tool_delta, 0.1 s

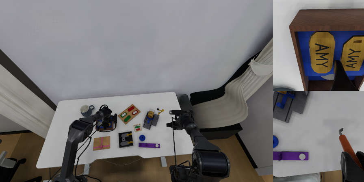R 245 826 335, 0 97 25, 100 0 -2, 12. L -282 996 429, -24 97 -1, 9 1 -100, 36. Camera 1058, -2 79 62, 100 2 0

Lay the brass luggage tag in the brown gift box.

R500500500500500500488 L500501500499501500509
